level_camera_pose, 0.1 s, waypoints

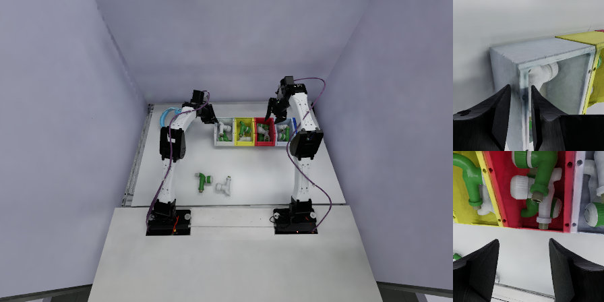R 246 797 680, -26 92 28, 94 31 -13, 55. L -68 886 746, 49 74 45, 84 -54 -2, 22. Camera 965, 0 86 52, 100 0 0
R561699420474592528594531487055 L483721437549574545584446498022

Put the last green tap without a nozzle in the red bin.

R561693414475593527595529487060 L482722437549574546584446497002
